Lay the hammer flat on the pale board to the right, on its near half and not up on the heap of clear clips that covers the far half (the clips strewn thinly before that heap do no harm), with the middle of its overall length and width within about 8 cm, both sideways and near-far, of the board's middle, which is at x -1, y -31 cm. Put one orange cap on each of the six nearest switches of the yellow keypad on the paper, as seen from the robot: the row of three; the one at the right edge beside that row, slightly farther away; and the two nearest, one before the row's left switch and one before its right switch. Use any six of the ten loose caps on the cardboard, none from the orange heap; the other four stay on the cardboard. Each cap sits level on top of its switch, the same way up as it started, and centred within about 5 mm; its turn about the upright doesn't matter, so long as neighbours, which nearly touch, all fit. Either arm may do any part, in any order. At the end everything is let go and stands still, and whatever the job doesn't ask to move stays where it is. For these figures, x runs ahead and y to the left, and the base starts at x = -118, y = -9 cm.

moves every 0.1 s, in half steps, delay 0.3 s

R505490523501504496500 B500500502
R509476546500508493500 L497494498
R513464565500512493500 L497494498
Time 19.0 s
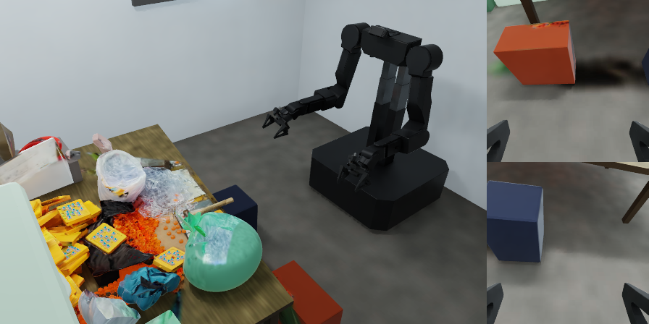C535 R532791734426554460446487583100e626768805 L611792618437555445442515580099e710767681

R510458576500514493500 L497494498
R509454570499512494500 L497494498
R510454569500512493500 L497494498
R511454571500512493500 L497496498
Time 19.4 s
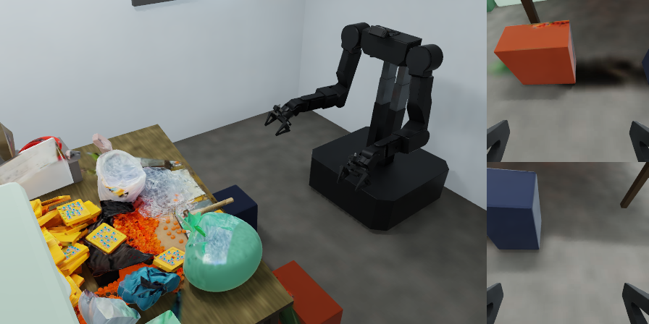C535 R535791742430562465449491586100e629768808 L611792618437555445442515580099e710767681

R510454573499514494500 L498496499
R504464550501510498500
R505466548501508498500
R513464558500510493500
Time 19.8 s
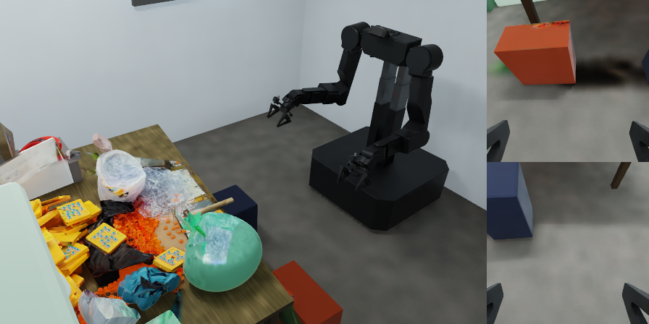C535 R539785755433569471456495590100e633767814 L611792618437555445442515580099e710767681

R512458577502514494500
R505466552501508498500
R506466546500508497500
R513466558500510493500
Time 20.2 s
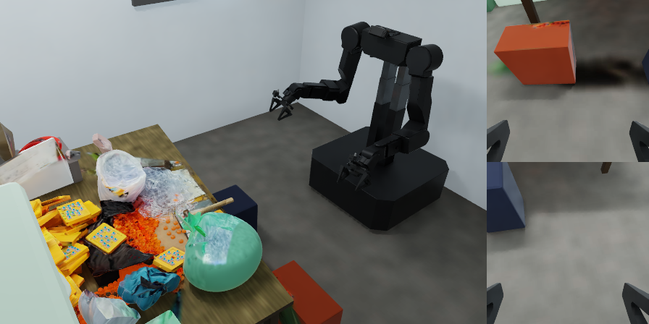C535 R542782766437574477462497592100e635766819 L611792618437555445442515580099e710767681

R513458575502512494500
R505466552502510497500
R505466548501510498500
R512466555500510493500
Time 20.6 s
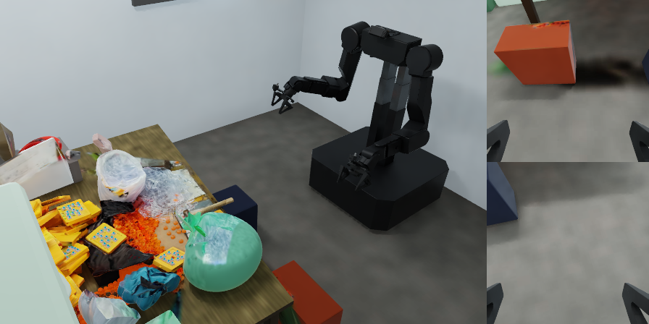C535 R545777778442579481468499595100e637764824 L611792618437555445442515580099e710767681

R513458575503512492500e498470558
R505466552504508498500e495472553
R507468549506506499500
R515468555500510493500
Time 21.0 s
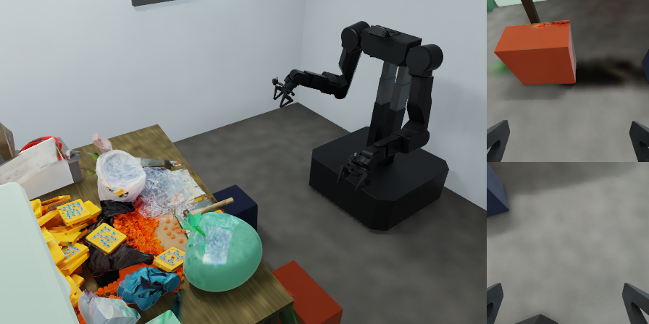C535 R547773789448584485476502597100e638761830 L611792618437555445442515580099e710767681

R518464572501514491500e501456564
R506468551504508498500e490454566
R506470543508504499500
R512476535501506496500
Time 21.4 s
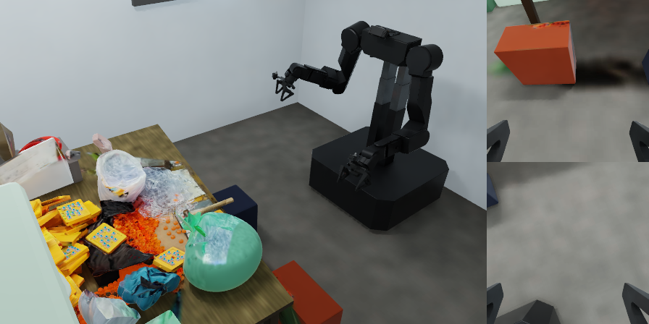C535 R550769798452587489482502598100e637757838 L611792618437555445442515580099e710767681

R510474541501508496500e498452555
R507476539502506497500e491440565
R504476530507500500500
R507484515501502498500
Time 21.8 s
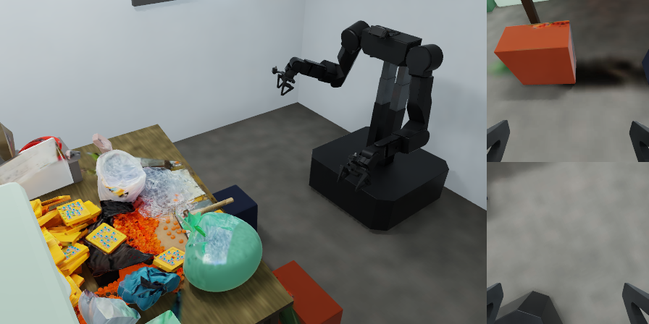C535 R552766807456590492488502599100e637750847 L611792618437555445442515580099e710767681

R508486513e495458535
R505486513500502500500e490446545
R504484518508498499500
R504488505
